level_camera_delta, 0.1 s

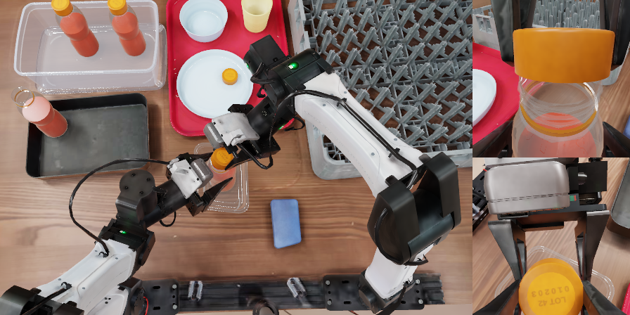R -19 701 225, -64 67 -37, -51 0 86, 38. L -36 763 218, 79 26 56, 57 2 -82, 60. Camera 890, 0 95 30, 100 0 0

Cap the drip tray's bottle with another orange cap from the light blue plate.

R490497500510505486496 L493528493489497505489
